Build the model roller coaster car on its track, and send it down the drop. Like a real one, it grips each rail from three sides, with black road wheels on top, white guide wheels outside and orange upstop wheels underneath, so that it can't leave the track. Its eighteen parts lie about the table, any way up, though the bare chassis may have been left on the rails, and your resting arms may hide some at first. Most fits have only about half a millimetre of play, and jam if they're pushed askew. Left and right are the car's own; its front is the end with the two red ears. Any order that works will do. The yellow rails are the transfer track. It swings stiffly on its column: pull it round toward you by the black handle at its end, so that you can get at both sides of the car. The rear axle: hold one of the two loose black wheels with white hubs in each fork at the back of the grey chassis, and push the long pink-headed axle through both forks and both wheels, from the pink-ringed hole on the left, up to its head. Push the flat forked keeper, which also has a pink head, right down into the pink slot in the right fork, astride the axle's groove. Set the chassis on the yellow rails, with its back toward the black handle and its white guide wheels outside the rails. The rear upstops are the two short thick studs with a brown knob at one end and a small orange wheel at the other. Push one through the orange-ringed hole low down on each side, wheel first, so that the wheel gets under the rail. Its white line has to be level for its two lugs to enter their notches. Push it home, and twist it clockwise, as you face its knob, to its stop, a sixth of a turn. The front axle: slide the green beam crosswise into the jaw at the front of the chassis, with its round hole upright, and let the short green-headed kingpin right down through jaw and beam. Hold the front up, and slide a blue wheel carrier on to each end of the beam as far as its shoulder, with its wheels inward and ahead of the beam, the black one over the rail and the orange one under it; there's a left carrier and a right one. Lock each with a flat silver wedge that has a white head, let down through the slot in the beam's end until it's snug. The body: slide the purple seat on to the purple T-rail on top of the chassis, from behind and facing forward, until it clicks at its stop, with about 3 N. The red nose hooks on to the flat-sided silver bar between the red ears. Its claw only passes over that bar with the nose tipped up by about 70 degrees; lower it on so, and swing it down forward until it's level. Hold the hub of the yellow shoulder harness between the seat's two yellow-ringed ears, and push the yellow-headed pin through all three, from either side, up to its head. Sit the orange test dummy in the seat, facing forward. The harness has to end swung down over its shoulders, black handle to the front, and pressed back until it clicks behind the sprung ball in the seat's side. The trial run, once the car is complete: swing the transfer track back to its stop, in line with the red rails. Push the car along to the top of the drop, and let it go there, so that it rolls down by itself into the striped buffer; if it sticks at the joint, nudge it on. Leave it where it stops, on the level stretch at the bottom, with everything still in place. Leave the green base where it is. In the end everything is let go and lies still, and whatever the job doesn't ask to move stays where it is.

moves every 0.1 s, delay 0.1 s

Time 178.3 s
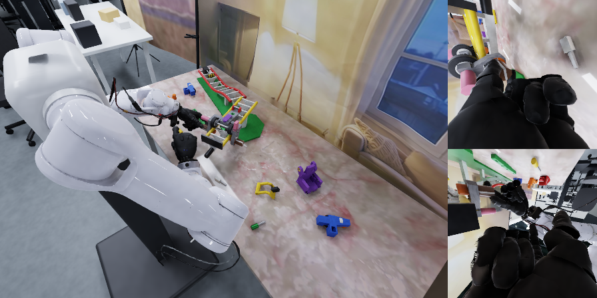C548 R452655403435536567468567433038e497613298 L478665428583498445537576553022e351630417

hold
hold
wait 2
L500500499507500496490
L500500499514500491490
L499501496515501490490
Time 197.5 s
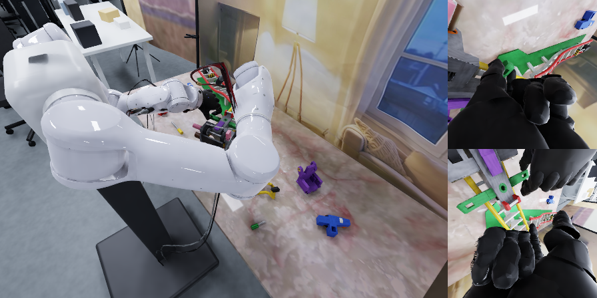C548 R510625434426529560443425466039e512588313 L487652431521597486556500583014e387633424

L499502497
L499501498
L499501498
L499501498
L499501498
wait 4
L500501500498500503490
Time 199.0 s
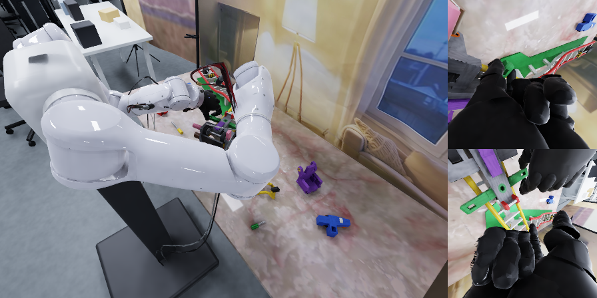C548 R510625434426529560443425466039e512588313 L486652430516597482556506583014e389634422

hold
hold
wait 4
L500502501498500502490
L500504500495500503490
L500503500496500502490
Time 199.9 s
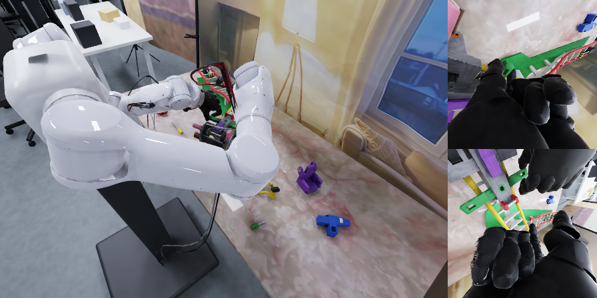C548 R510625434426529560443425466039e512588313 L486653430515597479556509582014e389634422

hold
hold
hold
L500500500500500500515
L500500500500500500515
L500500500500500500509
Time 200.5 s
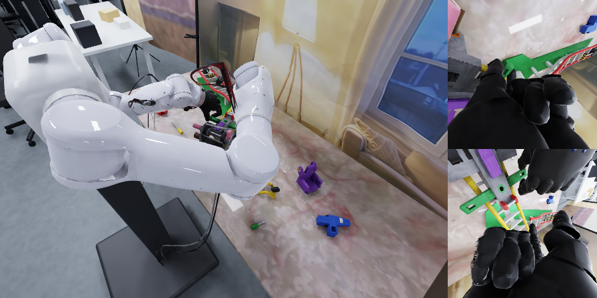C548 R510625434426529560443425466039e512588313 L487654430514596477556512582022e390634422

hold
hold
hold
hold
L495494504501500500505
L491488508501500500505
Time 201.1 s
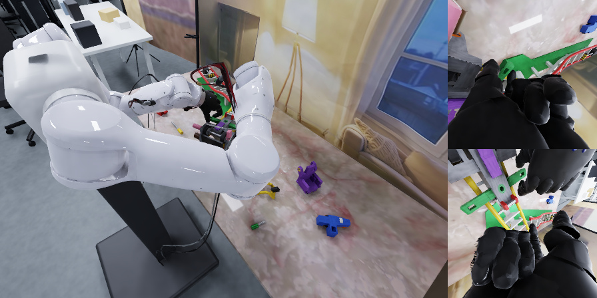C548 R510625434426529560443425466039e512588313 L486653430514596477556511582025e389634422

L486480513500499500506
L483476516e492501501
L490483511e495502498
L497495503
hold
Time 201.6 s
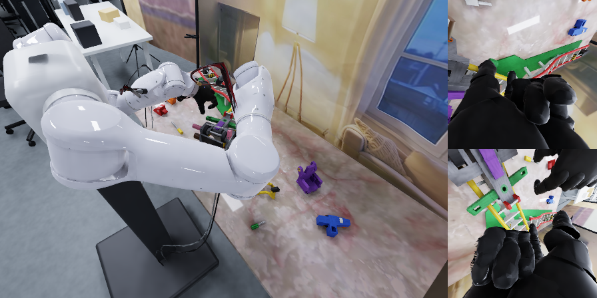C548 R510626434426529560443425466039e512588313 L481645435514597478555511582031e387634423

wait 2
R497507495501494494500
R495514490502489488500
R496516485501488486494
R497514483501488486494
R500509480501487486500
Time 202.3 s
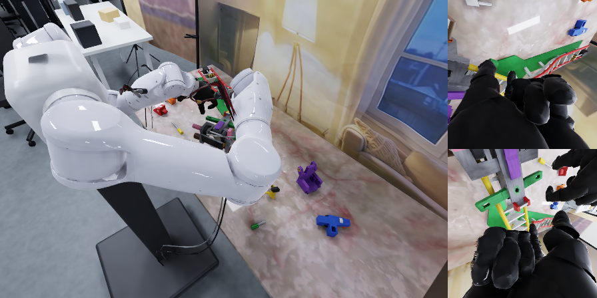C548 R509631430423540550437436456037e512587309 L481645435514597478555511583031e387634423

R503506477501487486500
R506501474501488486500
R507500472501488486500
R508499472502488486500
R507500472501488486500
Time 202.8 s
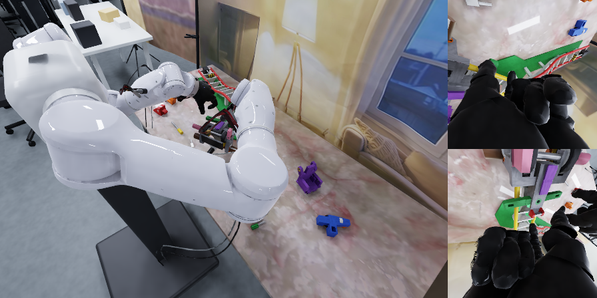C548 R511633416427561533435456438035e512582297 L481645435514597478555511583031e387634423

R507500472501488486500
R507499473502487486500
R508499472502487486500
R507499472501488486500
R507500472501488486500
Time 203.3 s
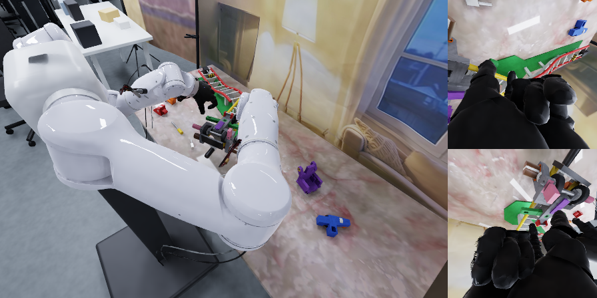C548 R514633403438576520441472424035e510578286 L481645435514597478555511583031e387634423

R507500472501488486500e490498476
R508503470501488486500e488499475
R508505470502488487500
R508510468502489488500
R508515467501490489500
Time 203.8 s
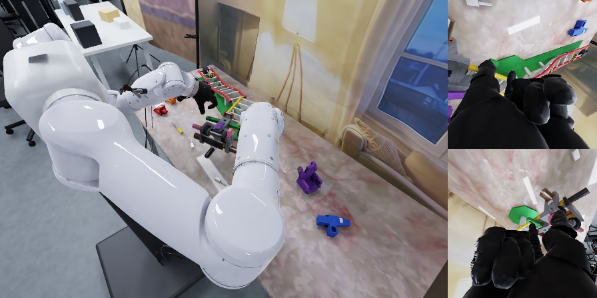C548 R519635386459591510457490410035e504576273 L481645435514597478555511583031e387634423

R505514474500493492500
R505516476500494493500
R505519474500493493500
R507524469499494493500
R505516480500497496500
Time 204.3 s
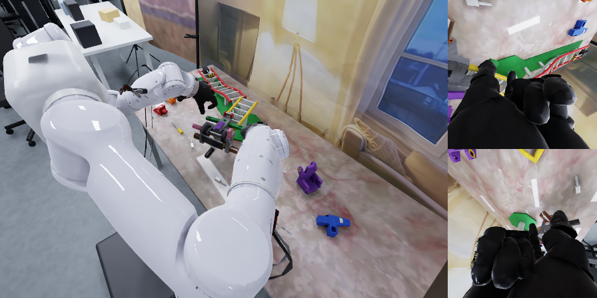C548 R523644373473596507468497405035e498574265 L481645435514597478555511583031e387634423

R505516480500496496500
R507519475500493493500
R508525468499494493500
R505517479499497496500
R506516480500497495500
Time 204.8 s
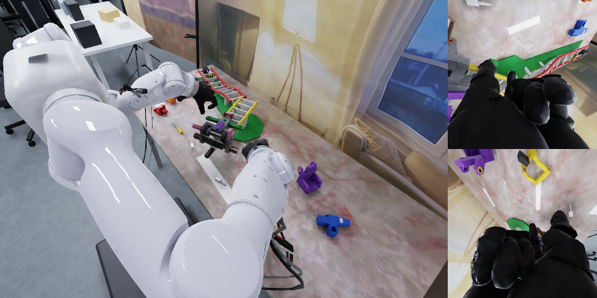C548 R525652363481598505476501403035e495573261 L481645435514597478555511583031e387634423

R508518476501494492500
R508525468500494493500
R505517479499497496500
R504516478499496494500
R504518475501492490500
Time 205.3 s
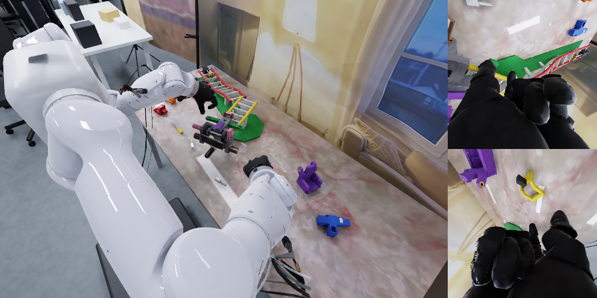C548 R528660352492600505486504401035e492573259 L481645435514597478555511583031e387634423

R503520472500493492500
R499519474500492491500
R498518473501489487500
R494519471500489487500
R493517473500489487500
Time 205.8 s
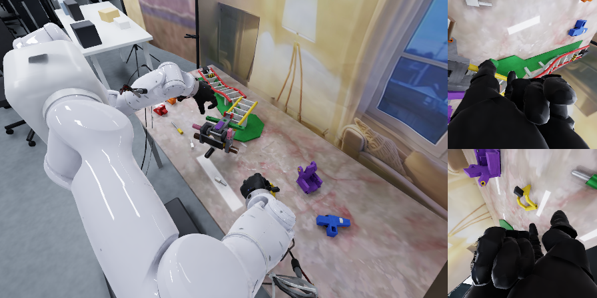C548 R528668340512599509506508400035e490572256 L481645435514597478555511583031e387634423

R491515475500488487500
R491515475500489487500
R495510484500494493500
R495509486500494494500
R496508486501492491500
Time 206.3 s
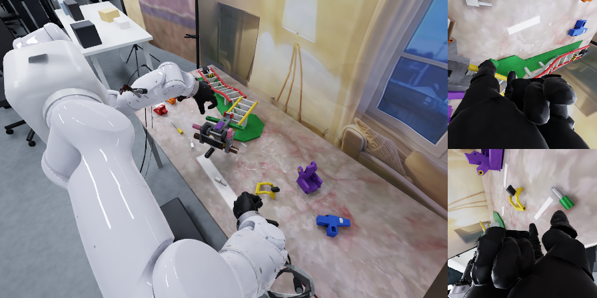C548 R524674330530594514525506403035e488571255 L481645435514597478555511583031e387634423

R494510484500493492500
R497506489500497496500
R498505491500498497500
R499505492500496495500
R498506491499496496500
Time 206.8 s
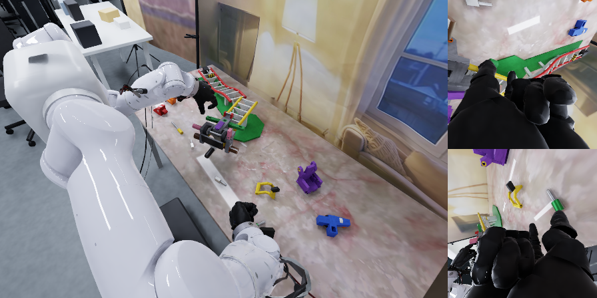C548 R522677325539590519535504406035e488571254 L481645435514597478555511583031e387634423

R498505492500497496500
R498504493500497496500
R498505493500497496500
R499504494500497496500
R499503495
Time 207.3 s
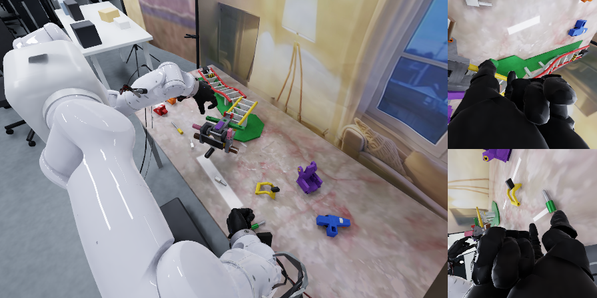C548 R521679321545587522541502409035e488571254 L481645435514597478555511583031e387634423

R500501498
hold
hold
R506511502
R509518504
R508519505
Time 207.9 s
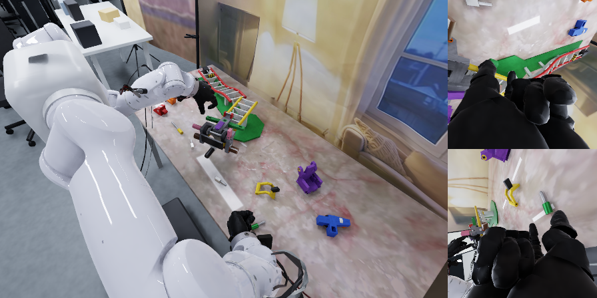C548 R522683322545586522542501409035e489573256 L481645435514597478555511583031e387634423

R507516503
R506513502
R503507501
R502506501499500501491
R503506502500500501491
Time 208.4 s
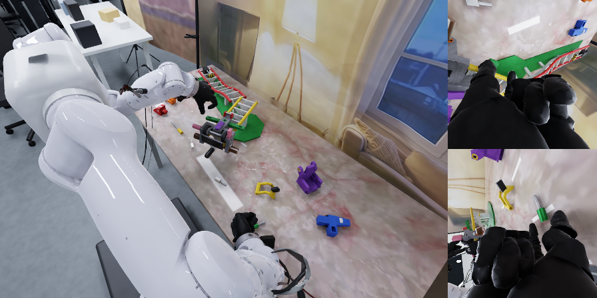C548 R525688323545587522542501409032e493578260 L481645435514597478555511583031e387634423

R504507502
R504507501
R503507502
R502505502
R501503501499500500493
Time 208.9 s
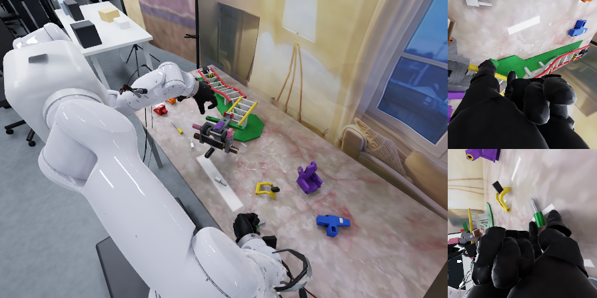C548 R527691323545587522542501409026e494581262 L481645435514597478555511583031e387634423

R500504501499500500493
R501503500499500500486
R503502499499501500488
R502501499
hold
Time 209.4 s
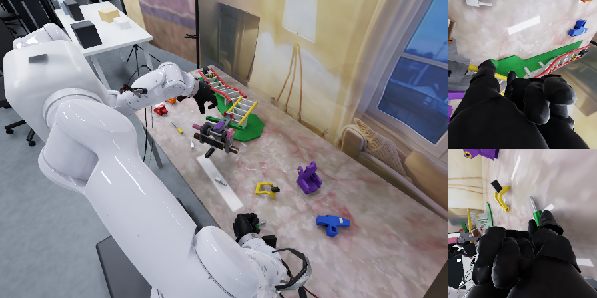C548 R526692324544587522543501410012e494581262 L481645435514597478555511583031e387634423

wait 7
R503489499500497500491
R506478499500494500491
R511481502501493498491
R511491505501493498491
R509497504501494499491
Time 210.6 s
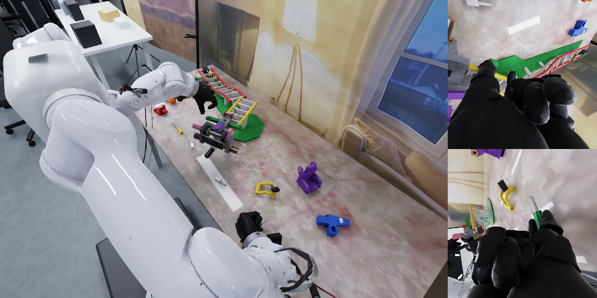C548 R528687323543587524550500413012e494579261 L481645435514597478555511583031e387634423

R510497503501494499491
R510498503501494499491
R510497504501494499491
R506497504501497499491
R504498503
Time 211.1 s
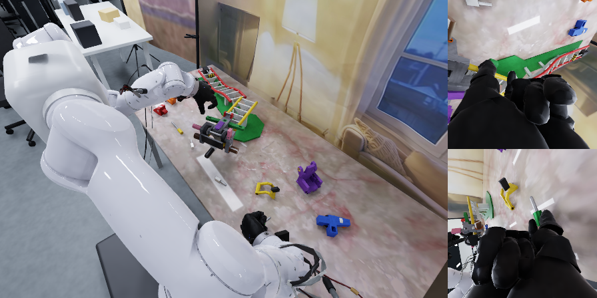C548 R532686323540587529558500419012e496581264 L481645435514597478555511583031e387634423

R501498502
R501498502
R500499502
R500499502
R501499502
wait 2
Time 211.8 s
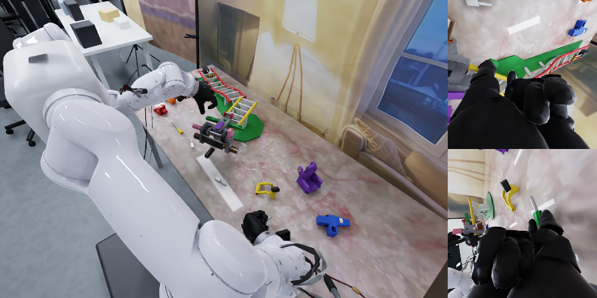C548 R533686324541586529558500419012e497581265 L481645435514597478555511583031e387634423

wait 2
R499504500
R499507500
R498510499499501500491
R497510498499502500491
R497508497
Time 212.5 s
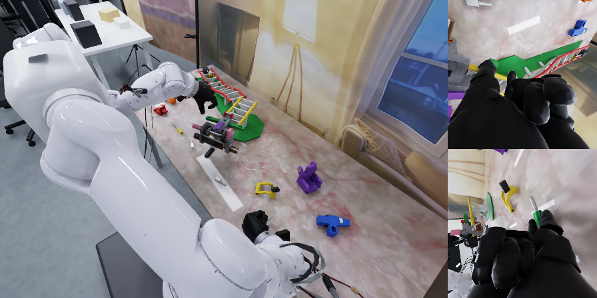C548 R533688325542586529557500418012e497583266 L481645435514597478555511583031e387634423

R497508497
R498509498
R498507498
R498504498
R498502498
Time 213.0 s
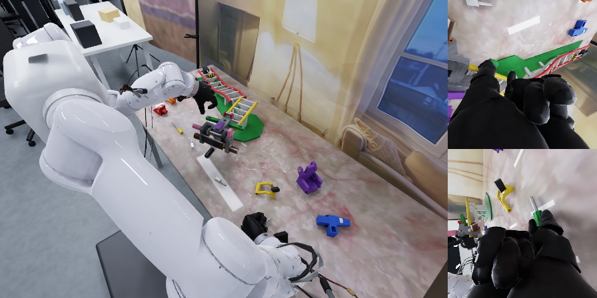C548 R533691324542586529557500418012e498584267 L481645435514596478555511583031e387634423

R498501498
R498501498
R498501498
R499501499
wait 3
R499501500500500500516
R499501500500500499516
R500500500500500499510
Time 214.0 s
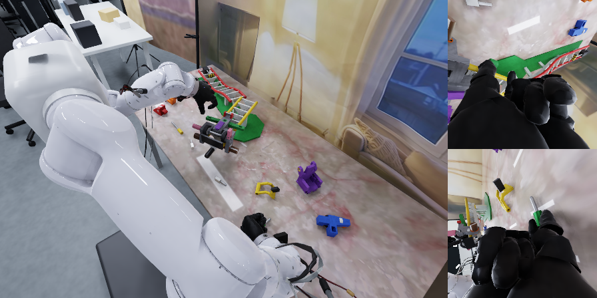C548 R532691324542586529557500418016e497584267 L481645435514596478555511583031e387634423

hold
hold
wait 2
R495493498500500501506
R492486495500500501506
R491476492500500499506
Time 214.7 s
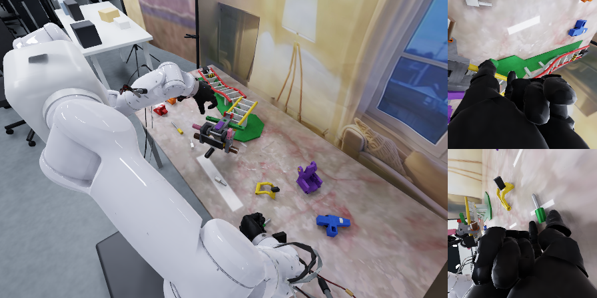C548 R531690323541586529557500418025e497583265 L481645435514596478555511583031e387634423

R490470491
R496479496
R502491500
R504497502
R504497500
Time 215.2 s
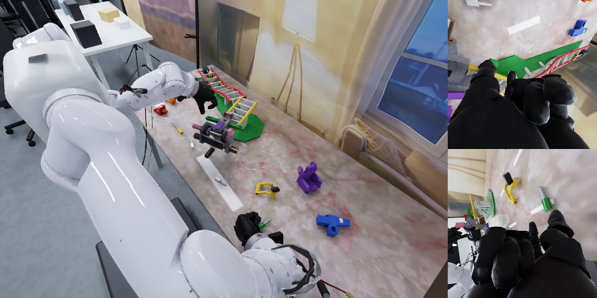C548 R526682321541586528558499418029e492576259 L481645435514596478555511583031e387634423

R504497500
R504497500
R503498501
R502499501
hold
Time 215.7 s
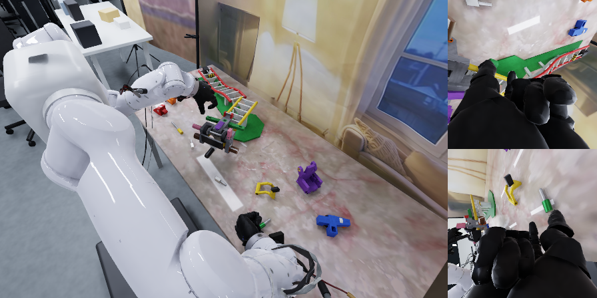C548 R527682321542586528557499418029e492576259 L481645435514596478555511583031e387634423

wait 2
R500500500505507503500
R500500499509513506500
R496505495508514508500
R495505495508514508500
R494504496508514508500
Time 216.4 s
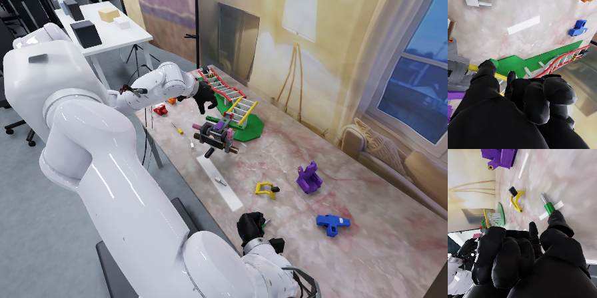C548 R529680321542585532540514410029e492577259 L481645435514596478555511583032e387634423

R494505496508514508500
R494505497508514507500
R493505496508514507500
R493504497509514508500
R492504498509513508500
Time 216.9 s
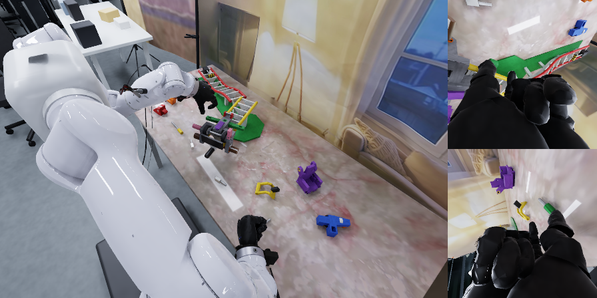C548 R529680321541584536508536407029e492581260 L481645435514596478555511583032e387634423

R493504498509513508500
R493504499509513508500
R493504500509514508500
R494503500509514508500
R493503500509513508500
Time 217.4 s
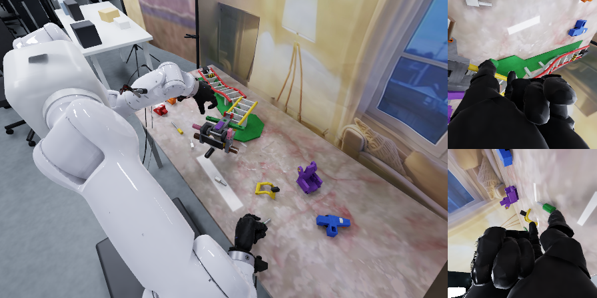C548 R528681320540583539481549415029e491585260 L481645435514596478555511583032e387634423

R494502500509514507500e492511496
R494502501509514507500e490511496
R495502500510514508500
R494502500510514508500
R494502501510514507500
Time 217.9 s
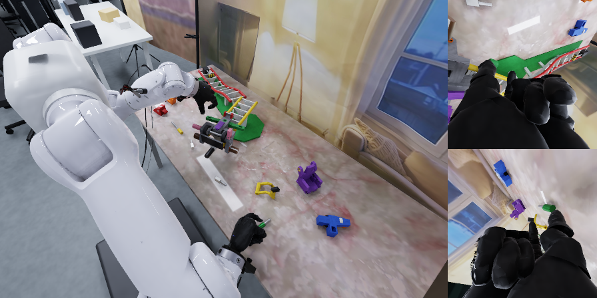C548 R528681319541581542453559434029e489589260 L481645435514596478555511583032e387634423

R494502501510514507500
R495502501510514508500
R495501501510514508500
R495501502510514507500e485511493
R495501502510514507500e482512492
